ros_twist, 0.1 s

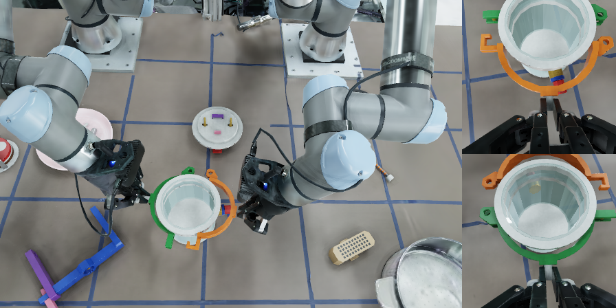R 587 -142 108, 7 42 -90, 98 -17 0, 12. L 624 82 119, -6 -41 -91, -99 16 -1, 11. Camera 876 14 801, -50 5 -86, 1 100 5

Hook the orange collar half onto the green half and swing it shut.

right_twist: {linear: {x: 0.003, y: 0.011, z: 0.000}, angular: {x: 0.00, y: 0.00, z: 0.00}}
right_gripper: {position: 0.000}
left_twist: {linear: {x: 0.000, y: 0.000, z: 0.000}, angular: {x: 0.00, y: 0.00, z: 0.00}}
left_gripper: {position: 0.000}
